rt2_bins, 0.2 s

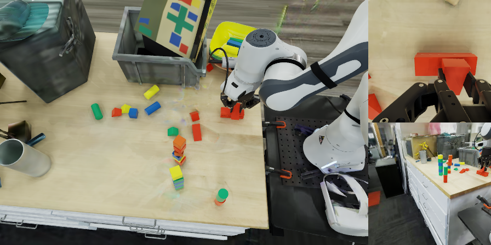R 352 -99 53, 0 1 -100, -100 2 0, 29. Camera 508 364 824, 4 -45 -89, -100 -8 0

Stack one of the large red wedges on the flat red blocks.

0 128 128 128 128 128 128 255
